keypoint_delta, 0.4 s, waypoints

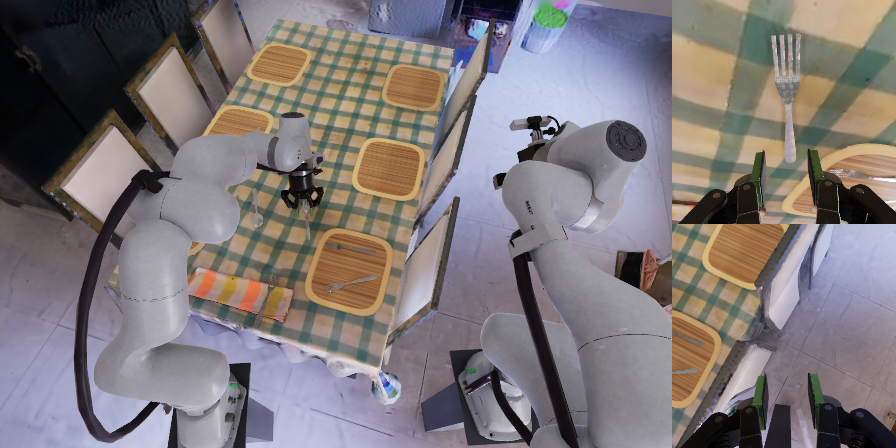R 400 739 557, -10 89 45, 98 0 21, 39. L -116 1082 691, 4 94 -35, 100 0 9, 40. Camera 1134, -1 86 51, 100 1 0

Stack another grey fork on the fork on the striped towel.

R547508468512497517523497499 L501501501496500498505500499
